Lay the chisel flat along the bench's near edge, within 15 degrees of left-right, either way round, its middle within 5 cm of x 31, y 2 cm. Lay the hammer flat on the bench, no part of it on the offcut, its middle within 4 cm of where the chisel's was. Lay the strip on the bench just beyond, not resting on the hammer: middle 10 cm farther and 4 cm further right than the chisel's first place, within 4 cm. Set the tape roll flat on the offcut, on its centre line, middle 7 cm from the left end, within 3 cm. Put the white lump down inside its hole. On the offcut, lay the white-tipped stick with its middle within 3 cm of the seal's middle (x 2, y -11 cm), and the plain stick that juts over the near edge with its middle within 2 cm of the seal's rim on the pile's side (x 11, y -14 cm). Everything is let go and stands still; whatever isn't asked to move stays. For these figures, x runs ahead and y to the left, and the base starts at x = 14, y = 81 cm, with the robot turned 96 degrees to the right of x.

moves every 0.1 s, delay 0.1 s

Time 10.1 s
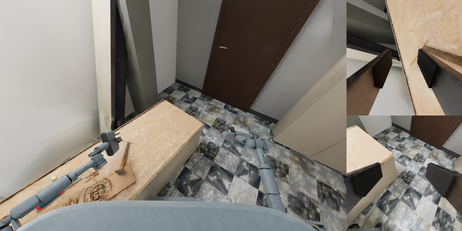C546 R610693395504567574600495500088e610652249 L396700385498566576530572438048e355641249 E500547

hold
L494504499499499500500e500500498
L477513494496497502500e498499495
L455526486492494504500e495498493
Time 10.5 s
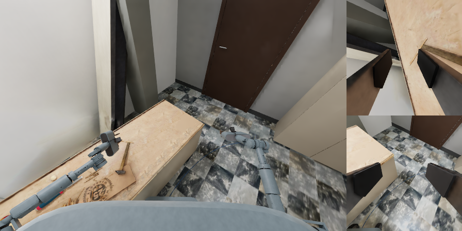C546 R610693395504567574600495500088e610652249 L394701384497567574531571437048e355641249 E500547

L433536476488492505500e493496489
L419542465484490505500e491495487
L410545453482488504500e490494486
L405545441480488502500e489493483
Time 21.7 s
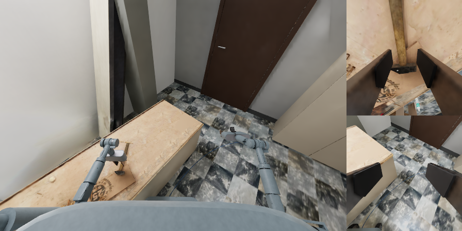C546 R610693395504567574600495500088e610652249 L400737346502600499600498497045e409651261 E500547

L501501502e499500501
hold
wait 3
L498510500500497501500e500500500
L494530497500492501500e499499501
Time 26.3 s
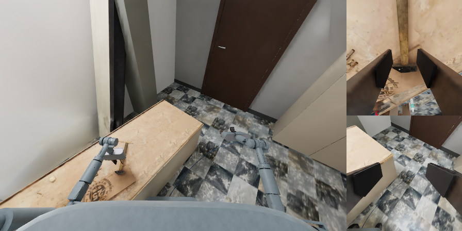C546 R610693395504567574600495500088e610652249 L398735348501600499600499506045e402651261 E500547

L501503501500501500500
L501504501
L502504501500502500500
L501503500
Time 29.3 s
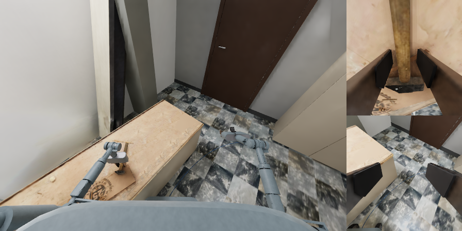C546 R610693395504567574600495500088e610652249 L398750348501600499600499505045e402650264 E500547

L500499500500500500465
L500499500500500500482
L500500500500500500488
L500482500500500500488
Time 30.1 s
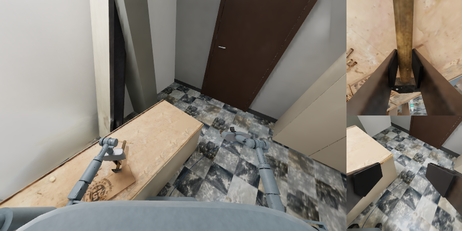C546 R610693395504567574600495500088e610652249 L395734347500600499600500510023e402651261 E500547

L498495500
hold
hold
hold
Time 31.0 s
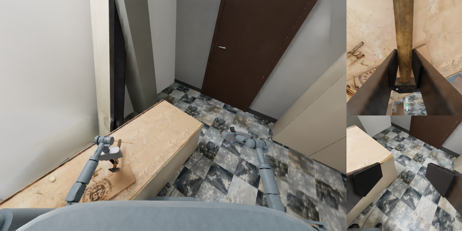C546 R610693395504567574600495500088e610652249 L392731346500600499598500519023e401651260 E500547

L470506494499481502490e492499500
L464507492499477502490e490499500
L459507490499474502490e489499500
L456507488499470502490e489498500
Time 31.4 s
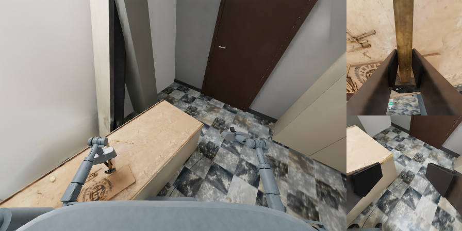C546 R610693395504567574600495500088e610652249 L379734343498600497587503549023e398651260 E500547

L452507486500468502490e488498500
L452507484500467503490e487498499
L451506482500465503490e486498500
L451505481500464503490e487497501
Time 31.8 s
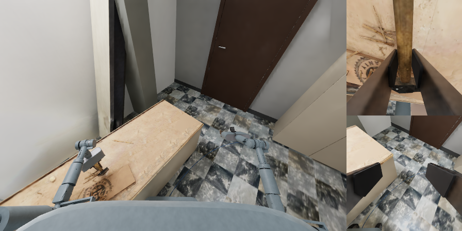C546 R610693395504567574600495500088e610652249 L359737337496600495552506585023e393650260 E500547

L452505479500464503490e487497501
L454504479501464502490e487497500
L456503478502465502490e487497500
L459503478502466502490e488497500
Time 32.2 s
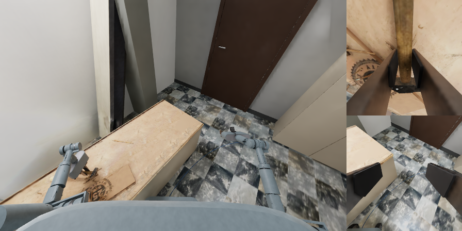C546 R610693395504567574600495500088e610652249 L338739328495600493499507600023e387649260 E500547

L462502478501467502490e488497501
L465501480501469502490e489497501
L471501482502473502490e491497500
L475501484502476501490e492498500
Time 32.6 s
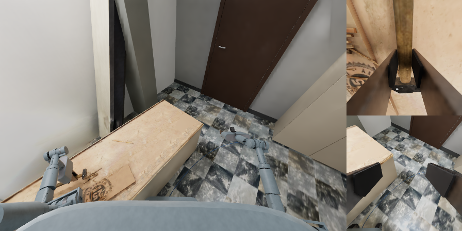C546 R610693395504567574600495500088e610652249 L322740320495600493452504587023e383648260 E500547

L479501485501479501490e492497501
L484500489501483501490e494498500
L489500492501488501490e496499500
L493500495500494500490e497499501
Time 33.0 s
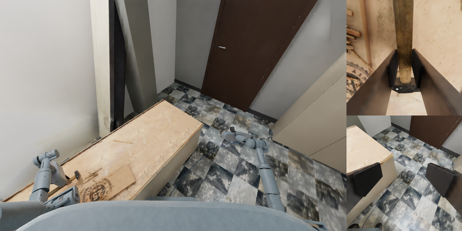C546 R610693395504567574600495500088e610652249 L314741315495600494428501570023e380647260 E500547

L497500499e498499501
hold
hold
hold
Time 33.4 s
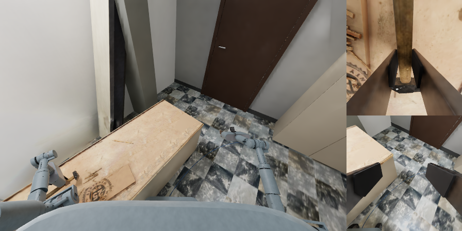C546 R610693395504567574600495500088e610652249 L313741314496600493426501567023e379647261 E500547

hold
L500508501e499500500
L500526501e496498503
L500537500e493496506
L502530497e494497505
L502512497e498499501
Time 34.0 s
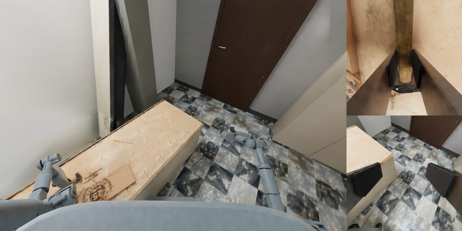C546 R610693395504567574600495500088e610652249 L313751313496600494425501566023e377646262 E500547

L500502500
hold
hold
hold
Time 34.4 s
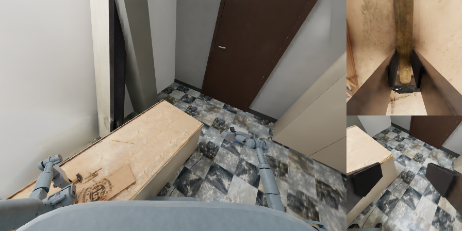C546 R610693395504567574600495500088e610652249 L313753313496600493425501566023e376645263 E500547

L500500500500500500520
L500499500500500500520
L500482500500500500509
L500465500
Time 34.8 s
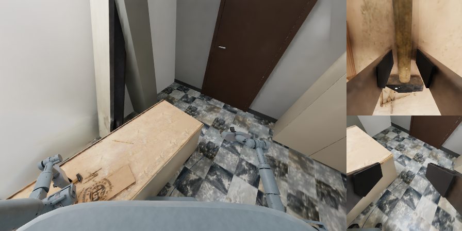C546 R610693395504567574600495500088e610652249 L312751314496600493425501566042e377645262 E500547

L495456494500504501500
L489451489500509502500
L481454481499513503500
L475456475498517504500
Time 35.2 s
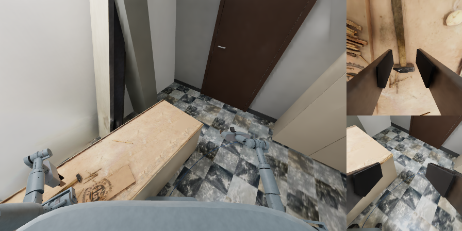C546 R610693395504567574600495500088e610652249 L309732312493600494432500573042e378647257 E500547

L469462469498518505500
L466467468499517505500
L480482478499509502500
L494496493
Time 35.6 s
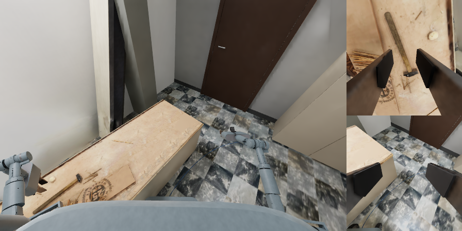C546 R610693395504567574600495500088e610652250 L297717300486599494452498588042e372647246 E500547

hold
hold
hold
hold
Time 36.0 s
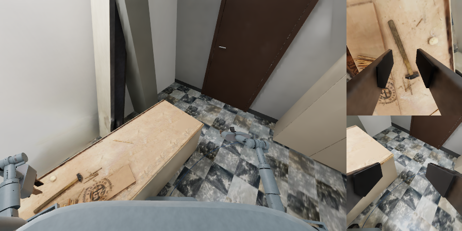C546 R610693395504567574600495500088e610652249 L296716298486599494452498588042e370647244 E500547

L497503498499501500500e497499499
L488514493499505499500e490497493
L478527483499510498500e482494485
L465534470499513499500e473490478
L457537459499514499500e469486475
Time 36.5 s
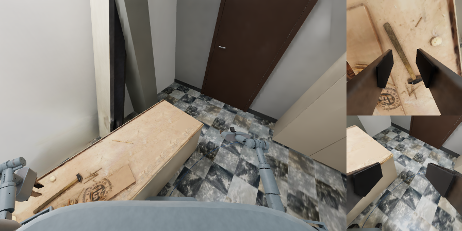C546 R610694395504567574600495500088e610652249 L290724295487599496463499593042e365645241 E500547

L450536448499514500500e465481475
L446529440499512502500e465478474
L443520435498509504500e466476477
L442510433498507505500e468475481
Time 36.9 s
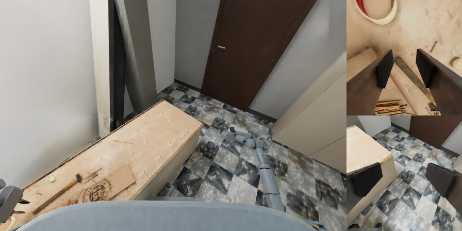C546 R610694395504567574600495500088e610652249 L268739274485599498482499598042e351637231 E500547

L448502439498506505500e473477485
L460497453498504505500e480482489
L475496471499501504500e489489493
L490498488e496496497
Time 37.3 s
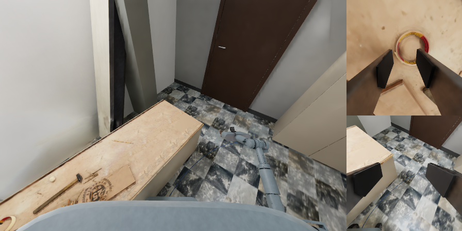C546 R610694395504567574600495500088e610652250 L248740251477597498490500599042e341629225 E500547

L499500497
hold
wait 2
L502505502500501499500e498499504
L504516505501501498500e494496514
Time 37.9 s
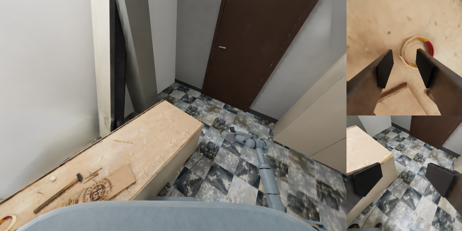C546 R610694395504567574600495500088e610652249 L246740249477597498490500600042e340628225 E500547

L505526505e490493524
L503526503e487490531
L499520494e486488533
L494511490499498501500e487487530
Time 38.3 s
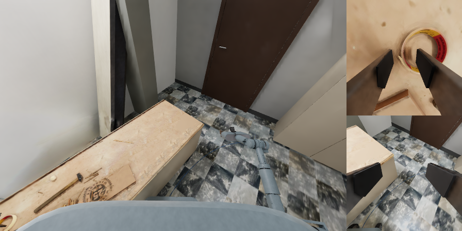C546 R610694395504567574600495500088e610652249 L248750249478598498491500600042e336625233 E500547

L495503490499497501500e492491518
L497499497e497497507
hold
hold
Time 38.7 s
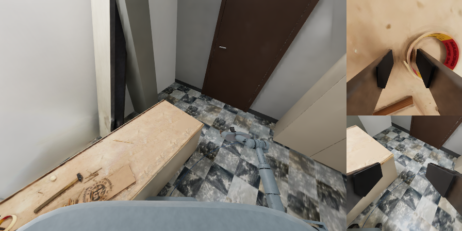C546 R610694395504567574600495500088e610652249 L246751247477597497489501599042e333622241 E500547

hold
hold
L500501500500500500460
L500501500500500500460
L500499501500500500476
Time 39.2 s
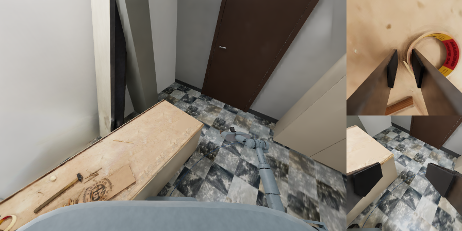C546 R610694395504567574600495500088e610652249 L246751247477597497489500599020e333622241 E500547

L500500500500500500486
L500501500500500500486
L500500499499500500486
L499481500e514514453
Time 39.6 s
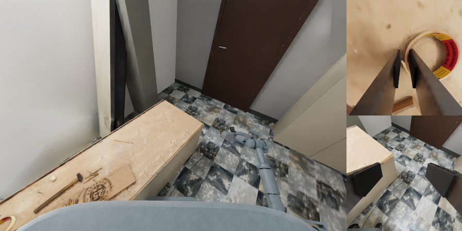C546 R610694395504567574600495500088e610652249 L246752246477597497489501599015e334622239 E500547

L500464501e519516430
L505451495
L516452491
L526454490
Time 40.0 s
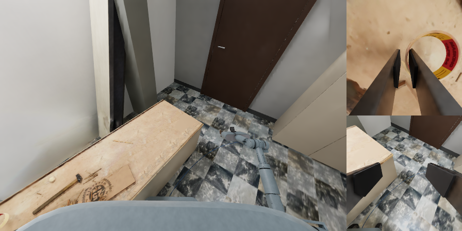C546 R610693395504567574600495500088e610652250 L248735249477597497489500599015e340626218 E500547

L533457491
L540466490
L547471492
L527484496
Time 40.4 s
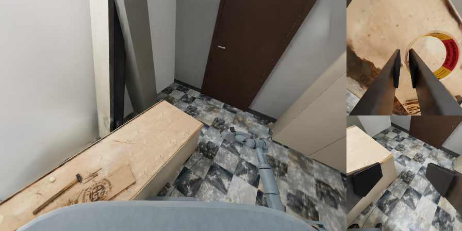C546 R610693395504567574600495500088e610652250 L263717246477597497490501599015e349627198 E500547

L506499498
L501502500
L501503501
L501503501
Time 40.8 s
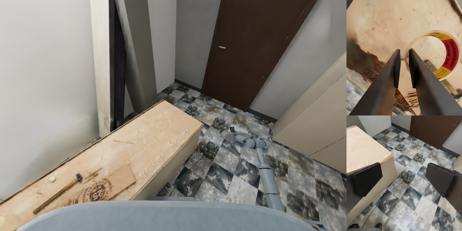C546 R610693395504567574600495500088e610652250 L268715244477597497489501599015e355628193 E500547

L502502501
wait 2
L507511497e508504498
L527536489499499501490e527514494
L553560483e549524491
L570568486e560526492
L573561494501501498490e557521495
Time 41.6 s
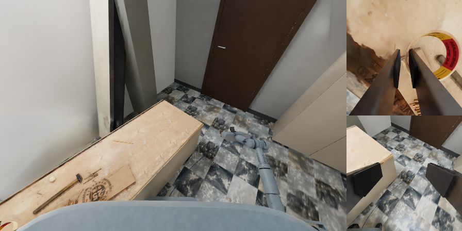C546 R610693395504567574600495500088e610652250 L281732239475597495489502599015e366634191 E500547

L552539500e539513498
L522516500e516505500
L504503501
hold
